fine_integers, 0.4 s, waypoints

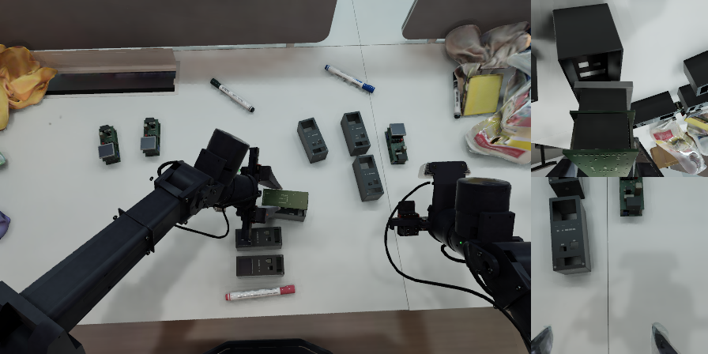R 338 -303 137, 55 -1 -83, 0 -100 1, 61. L 377 -34 104, 11 -64 -76, 96 -12 24, 34. Camera 158 -3 756, 38 -2 -93, -3 -100 1
33820,-30289,13739,29962,22,8998,6052,37695,-3387,10365,19362,15633,-4423,3422

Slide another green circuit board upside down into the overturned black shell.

34480,-29977,14149,29923,178,9476,6152,37638,-3498,10400,19371,15606,-4433,0
